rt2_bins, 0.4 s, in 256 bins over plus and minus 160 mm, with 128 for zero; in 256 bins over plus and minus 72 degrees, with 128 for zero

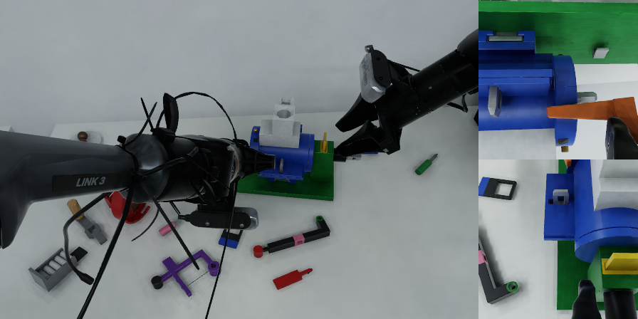R 454 -126 109, 11 71 -70, 99 -16 -1, 50. L 424 59 105, 74 -8 -67, 12 99 2, 13. Camera -12 20 547, 69 4 -72, 0 -100 -5

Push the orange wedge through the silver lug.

0 128 128 128 128 128 128 125 126 114 124 129 129 126 255
